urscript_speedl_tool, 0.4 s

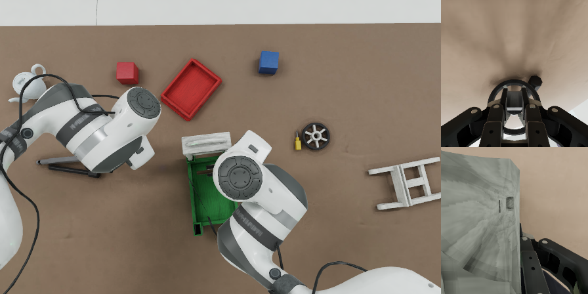R 26 807 41, -1 99 10, 99 0 12, 8. L -331 827 69, -55 80 -24, 3 -26 -96, 21. Camera 873, 0 99 12, 100 0 0

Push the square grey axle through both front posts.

speedl(in_tool([-0.011, -0.002, -0.030, 0.01, 0.20, 0.00]), a=5) # right
rq_move(255) # right
speedl(in_tool([-0.051, 0.024, -0.076, 0.00, 0.00, 0.00]), a=5) # left
rq_move(254) # left
